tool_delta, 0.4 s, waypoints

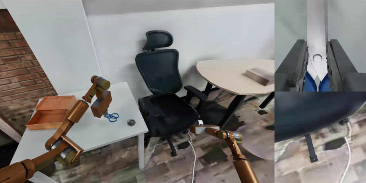R 429 787 522, 0 74 67, 100 -1 1, 84. L -226 626 516, 0 100 0, 29 0 96, 11. Base. Camera 714, -1 64 77, 100 2 0

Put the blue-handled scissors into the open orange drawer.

R500500500500500500500 L654486500502499484489 B500500499
